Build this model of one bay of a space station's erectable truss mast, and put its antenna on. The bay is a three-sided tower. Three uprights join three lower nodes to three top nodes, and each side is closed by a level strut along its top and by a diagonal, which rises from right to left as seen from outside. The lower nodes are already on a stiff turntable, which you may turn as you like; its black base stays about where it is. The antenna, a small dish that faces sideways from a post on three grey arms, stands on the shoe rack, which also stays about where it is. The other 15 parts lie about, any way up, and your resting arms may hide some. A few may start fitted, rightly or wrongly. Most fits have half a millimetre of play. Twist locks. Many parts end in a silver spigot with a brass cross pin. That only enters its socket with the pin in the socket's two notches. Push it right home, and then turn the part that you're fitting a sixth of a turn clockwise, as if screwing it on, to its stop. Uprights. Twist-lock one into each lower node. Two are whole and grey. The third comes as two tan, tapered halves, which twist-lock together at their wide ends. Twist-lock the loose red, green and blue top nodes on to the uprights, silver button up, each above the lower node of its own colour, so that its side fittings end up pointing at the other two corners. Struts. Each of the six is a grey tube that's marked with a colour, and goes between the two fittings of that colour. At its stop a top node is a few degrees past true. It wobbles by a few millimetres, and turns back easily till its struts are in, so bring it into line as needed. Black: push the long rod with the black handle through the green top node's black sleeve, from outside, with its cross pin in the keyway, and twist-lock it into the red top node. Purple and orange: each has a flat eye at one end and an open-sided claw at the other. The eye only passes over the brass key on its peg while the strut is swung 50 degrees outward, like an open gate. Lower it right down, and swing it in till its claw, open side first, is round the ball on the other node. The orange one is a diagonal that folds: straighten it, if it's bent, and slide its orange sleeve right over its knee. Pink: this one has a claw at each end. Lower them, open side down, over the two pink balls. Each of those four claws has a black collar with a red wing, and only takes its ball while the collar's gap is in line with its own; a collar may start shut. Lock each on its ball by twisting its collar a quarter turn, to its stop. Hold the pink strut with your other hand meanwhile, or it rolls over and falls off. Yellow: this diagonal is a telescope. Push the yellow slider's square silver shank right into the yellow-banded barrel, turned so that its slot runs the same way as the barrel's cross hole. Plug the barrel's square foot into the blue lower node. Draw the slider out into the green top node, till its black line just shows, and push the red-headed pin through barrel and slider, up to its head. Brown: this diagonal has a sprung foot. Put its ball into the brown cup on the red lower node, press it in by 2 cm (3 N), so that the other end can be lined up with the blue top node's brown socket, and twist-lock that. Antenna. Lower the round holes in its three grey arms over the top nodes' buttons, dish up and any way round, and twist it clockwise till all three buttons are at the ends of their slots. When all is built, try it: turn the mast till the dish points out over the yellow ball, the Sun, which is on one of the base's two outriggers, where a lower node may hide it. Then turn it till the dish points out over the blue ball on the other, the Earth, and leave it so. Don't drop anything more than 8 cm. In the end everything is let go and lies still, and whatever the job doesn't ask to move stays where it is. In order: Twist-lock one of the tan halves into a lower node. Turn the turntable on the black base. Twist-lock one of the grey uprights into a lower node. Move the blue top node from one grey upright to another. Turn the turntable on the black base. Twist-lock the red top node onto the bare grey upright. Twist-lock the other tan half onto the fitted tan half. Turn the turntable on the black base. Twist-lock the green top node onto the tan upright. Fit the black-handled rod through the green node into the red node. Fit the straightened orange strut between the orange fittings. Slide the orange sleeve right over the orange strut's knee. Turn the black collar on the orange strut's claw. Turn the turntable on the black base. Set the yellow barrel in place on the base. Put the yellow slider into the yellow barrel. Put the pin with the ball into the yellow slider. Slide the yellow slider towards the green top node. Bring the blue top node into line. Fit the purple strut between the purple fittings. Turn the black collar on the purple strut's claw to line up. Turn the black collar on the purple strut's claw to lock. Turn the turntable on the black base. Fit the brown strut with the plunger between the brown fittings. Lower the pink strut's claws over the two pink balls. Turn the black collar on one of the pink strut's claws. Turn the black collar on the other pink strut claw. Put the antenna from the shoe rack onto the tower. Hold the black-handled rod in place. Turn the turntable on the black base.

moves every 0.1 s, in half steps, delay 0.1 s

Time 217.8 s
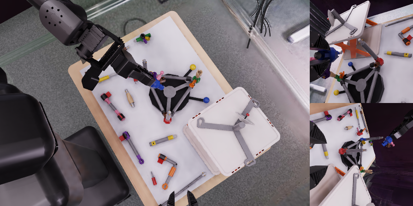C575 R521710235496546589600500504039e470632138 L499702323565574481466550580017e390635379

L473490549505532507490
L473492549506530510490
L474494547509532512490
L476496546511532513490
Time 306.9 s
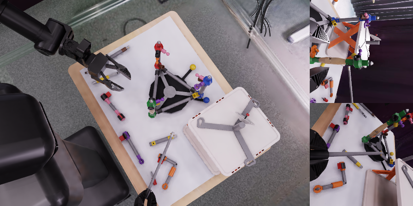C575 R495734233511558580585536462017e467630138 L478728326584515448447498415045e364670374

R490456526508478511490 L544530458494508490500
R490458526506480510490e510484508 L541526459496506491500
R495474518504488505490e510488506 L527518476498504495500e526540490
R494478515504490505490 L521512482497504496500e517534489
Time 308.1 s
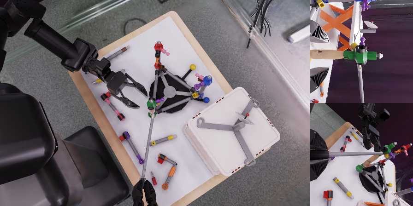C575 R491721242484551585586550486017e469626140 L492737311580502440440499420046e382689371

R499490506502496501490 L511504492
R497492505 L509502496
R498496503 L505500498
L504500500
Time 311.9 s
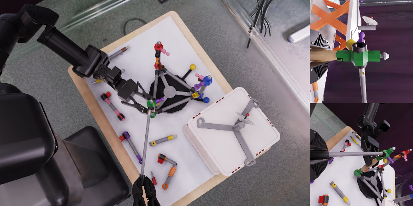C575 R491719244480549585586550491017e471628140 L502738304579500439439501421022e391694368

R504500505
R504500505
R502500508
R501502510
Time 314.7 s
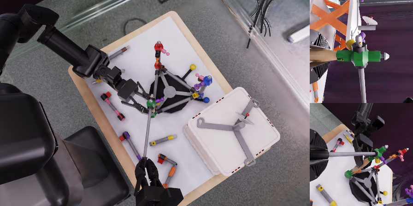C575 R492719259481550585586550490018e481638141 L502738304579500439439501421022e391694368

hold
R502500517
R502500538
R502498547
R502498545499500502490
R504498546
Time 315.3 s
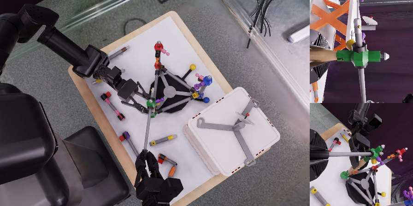C575 R493719266481550584586551490018e486643143 L502738304579500439439501421022e391694368

R507498545
R507500545
R507500545
R507500545
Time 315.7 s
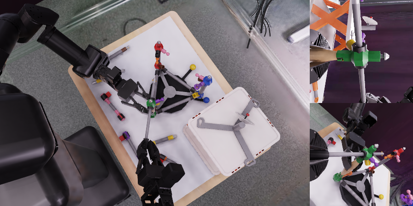C575 R494719275480550584585551489017e493651147 L502738304579500439439501421022e391694368

R506500547
R506500542
R506498535
R505500528
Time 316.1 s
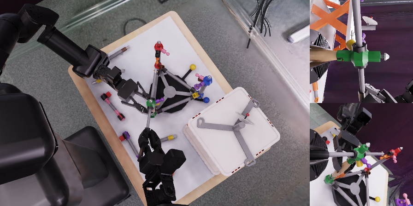C575 R495719284480550584585551490017e499658152 L502738304579500439439501421022e391694368

R505500516
R502500513
R504500514
R504500514
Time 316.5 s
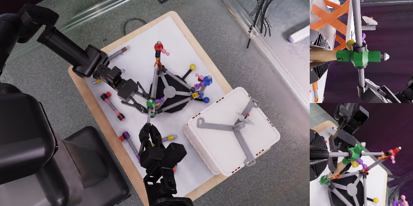C575 R495719288480550584585551490017e501662155 L502738304579500439439501421022e391694368

R502500513
R502500513
R502500513
R503500511
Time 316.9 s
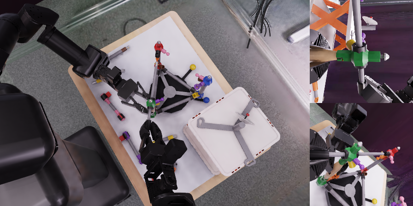C575 R495719290480550584586551490017e503663157 L502738304579500439439501421022e391694368

R503500506
hold
hold
hold
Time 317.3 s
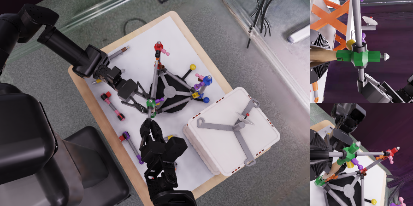C575 R496719291480550584585551490017e504664158 L502738304579500439439501421022e391694368

R502500505
R501500510499500497490
R502500508
R502500508
R502500508
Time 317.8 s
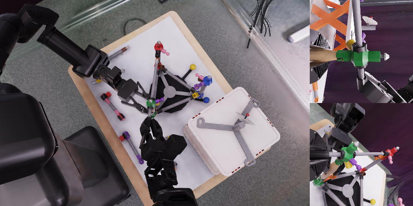C575 R496719293481550584586550490017e505665160 L502738304579500439439501421022e391694368

R501500507
R502500505
R502500505
R502500505
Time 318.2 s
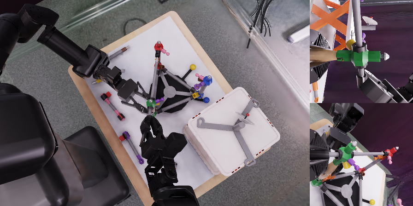C575 R496719294481550584586550490017e505666161 L502738304579500439439501421022e391694368

R502500505
R502500505
R502500508
R502500508
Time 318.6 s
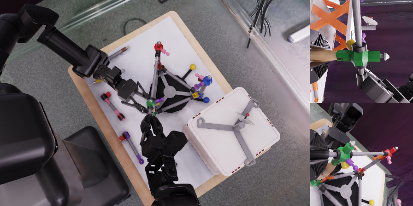C575 R496719295481550584586550490017e506667162 L502738304579500439439501421022e391694368

R501500510
R503500511
R501500510
R501500510
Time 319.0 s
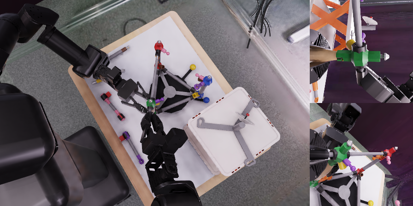C575 R496719297481550584586550490017e507668164 L502738304579500439439501421022e391694368

R503500511
R501500510
R503500511
R503500511
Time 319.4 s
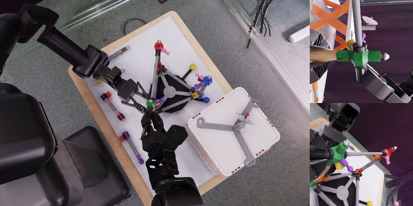C575 R497719299481551584586550490017e508669165 L502738304579500439439501421022e391694368

R502500508
R502500505
R500500500
hold
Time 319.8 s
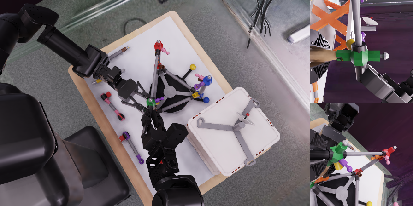C575 R497719300481551584586550490018e509670166 L502738304579500439439501421022e391694368

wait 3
R500500500503500515490
R500500500503500531490
R502500501504500539490
R502500501505500537490
R502502501505500537490
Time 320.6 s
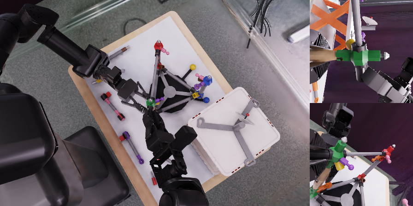C575 R497719300471543585573567491018e509671167 L502738304579500439439501421022e391694368

R502500501505500537490
R502500501505500537490
R501500503505500540490
R501500503505500540490
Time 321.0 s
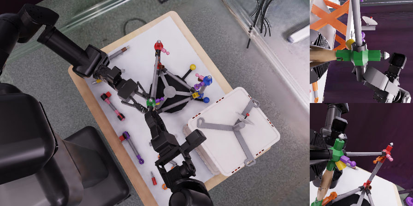C575 R497719300460531586553585494018e509673168 L502738304579500439439501421022e391694368

R502500501505500537490
R502500501505502537490
R501500503505502540490
R501500503505500540490
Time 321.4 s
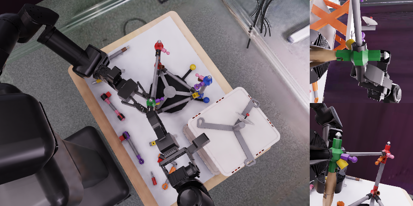C575 R497719300454516587528596497017e509677171 L502738304579500439439501421022e391694368

R502500501506500538490
R502500501505500537490e494534519
R501500503504500539490e493536521
R503498502503500523490
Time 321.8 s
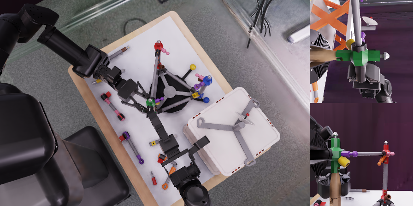C575 R497719300452500588501600500017e509682175 L502738304579500439439501421022e391694368

R502500501502500505490
hold
hold
R502498501500500500509 L500500500500500500514
hold
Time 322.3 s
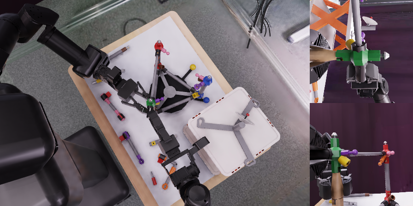C575 R497719300452497588495600501018e509684177 L502738304579500439439501421022e391694368

R502500501500500500516 L500500500498500499524
R500500500500500500516 L502504505500500500517
R508502486500500500512 L489506516502500501511
R515502474500500500505 L477504521
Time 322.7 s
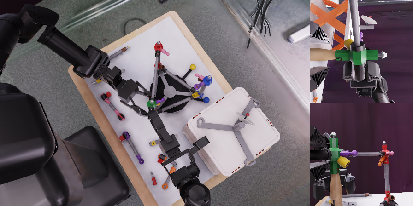C575 R497719300452496588495600501030e509684176 L501737304579499438438501421044e391694368

R516504472 L474502522
R509502484 L483504509
R505502487 L486504508
R506502485 L486504508
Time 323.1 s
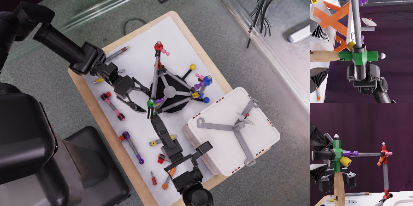C575 R499719296452496588495600501033e508683175 L498737307579499439439502421046e388693369

R509504484 L485504510
R508502486 L486504508
R505502487 L486504508
R505502487 L487504507
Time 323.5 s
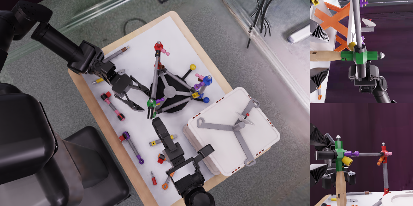C575 R501719294452496588495600501033e508682173 L496737309579499439439502421046e387692369

R505502487 L487504507
R505502491 L491502504
R502502497 L495504502
L496502500
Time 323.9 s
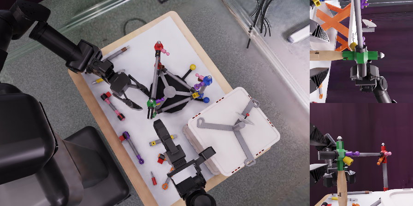C575 R502719292452497588495600501033e508681173 L494737310579500439439502421046e385691370

L497502501
L497504501
L497504501
hold
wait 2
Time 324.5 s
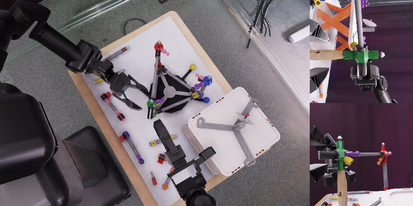C575 R502720292452497588495600501033e508681172 L494738310579500439439502421046e384691370

hold
R502512485494500490500 L477488517500496504500
R503524470491500479500 L455478535502494508500
R505524466490502476500 L450472541503494506500
R501524469489502478500 L454468538503494506500
R501526466489502475500 L451470539505494507500
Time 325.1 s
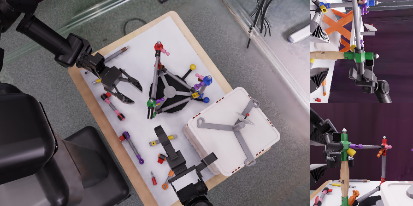C575 R503724286453509588509599495033e507677167 L485734317581504442442500419046e375683373

R501524469490500476500 L453470540505494507500
R501524469489500478500 L455470539504494509500
R502526467489502478500 L454470541504494509500
R502524467489502478500 L457470540505494507500
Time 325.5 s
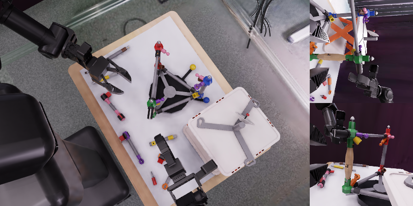C575 R504730279457524587526596487033e504672162 L475729325583512446445499416046e363671374

R500526468489500478500 L456472542506494510500
R500526468490500476500 L456470546506492510500
R501526469490502476500 L459468546507492508500
R500526468489502478505 L460468544506492510500
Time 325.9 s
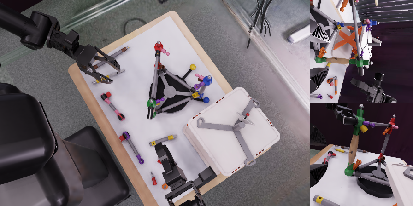C575 R506735272463538585542588479033e501666156 L466724334584520450450498414046e352659371

R497528464489500478505 L459468548508490511500
R498526467489500478500 L462470548508490511500
R498526467489500478500 L462470548508492511500e468432471
R498526467489500478500 L461468549509490512500e472428468
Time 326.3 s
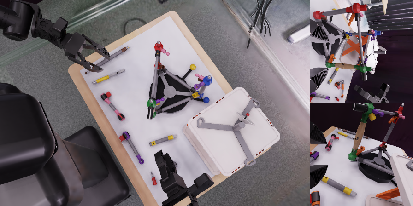C575 R507741265471550582557578472037e498661152 L457718344585530457456498410046e342647364

R498526467488502480500 L459474546508490514500
R498526467489502478500 L458474543508492514500
R497528464489502478500 L459472546508490514500
R496528466490502481500 L460472547508490514500
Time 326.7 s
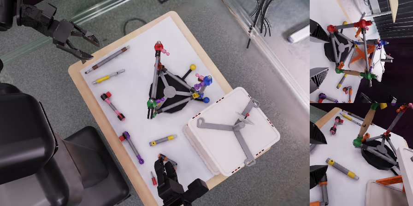C575 R509746258482560578569564466037e495656149 L448713354585541465463499407046e337634357

R499532461487500474500 L477484524505496507500
R500536454485500469500 L494494506
R498538451485502469500
R497540448484502468500
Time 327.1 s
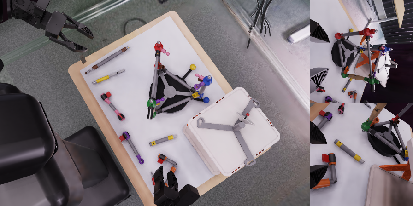C575 R511753250497570571581544460037e492652146 L444710359584545469466500406046e334628352

R494536453484502471500
R494530462488502477500
R494524469492502482500
R495514481496502491500
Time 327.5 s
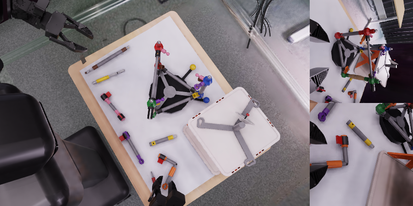C575 R512759241514576564587521456037e490650145 L444710359584545469466500406046e334628352

R493512484497500494500
R499512486496500491500
R498514483495502493500
R498510487495502493500
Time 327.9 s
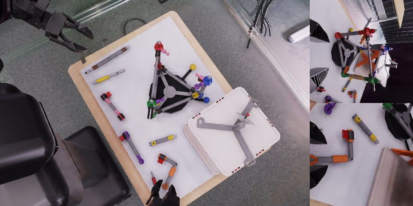C575 R512762237520576562588513455037e489650145 L444710359584545469466500406046e334628352

R497510489497502494500
R494508490498500495500
R494510490497500494500
R498510487497502494500
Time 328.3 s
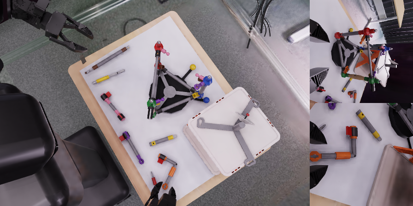C575 R513763235524577560589507455037e489650145 L444710359584545469466500406046e334628352

R497508494
R496504495
R498502499
hold
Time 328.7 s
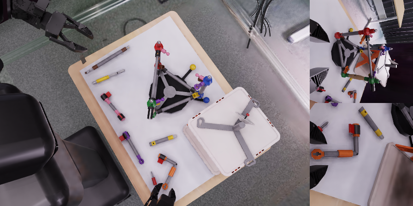C575 R512764234526577559589505454037e490652145 L444710359584545469466500406046e334628352

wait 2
R504518514
R509536528498500499500
R513538530
R516530529
R513524521
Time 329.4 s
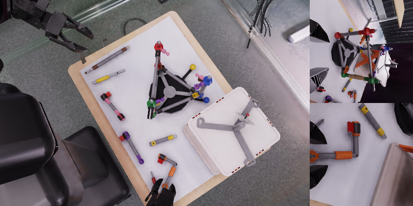C575 R513771239526577558589505454037e492659147 L444710359584545469466500406046e334628352

R513520518
R509510509500500500462
R507502504500500500462
R504498500500500500472
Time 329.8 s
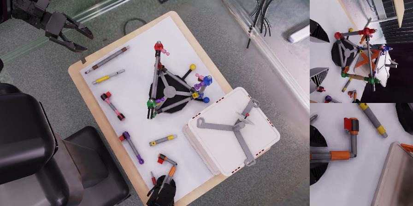C575 R515774242526577558589505454020e494663149 L444710359584545469466500406046e334628352

R503498502500500500488
R503498502500500500488
R503498502500500500488
R499478497
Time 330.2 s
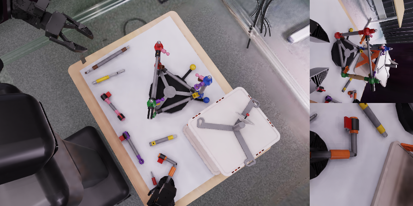C575 R515774242526577558589505454012e493663149 L444710359584545469466500406046e334628352

R498460495
R496450495
R495448497
R496468500
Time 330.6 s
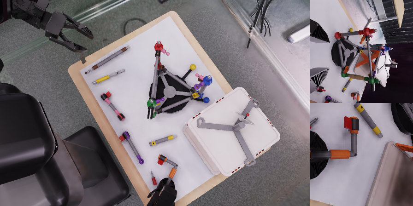C575 R515767240526577558589504454013e492657147 L444710359584545469466500406046e334628352

R498488503
hold
hold
hold
R488474514510496506490 L514504476498504492490
